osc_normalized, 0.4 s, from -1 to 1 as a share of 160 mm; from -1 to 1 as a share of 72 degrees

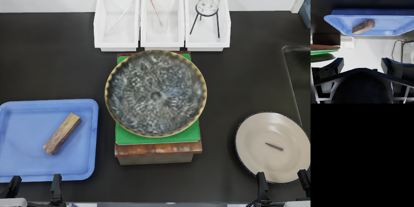R 180 -287 172, 99 6 -16, -6 100 0, 84. L 178 302 151, 97 2 -25, -3 100 -1, 84. Camera -1 -1 869, 48 2 -88, 0 -100 -2

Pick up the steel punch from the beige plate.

[0.101, -0.054, -0.070, 0.140, 0.219, -0.083, -0.76, 0.059, 0.006, -0.034, 0.017, 0.139, -0.006, -1.00]
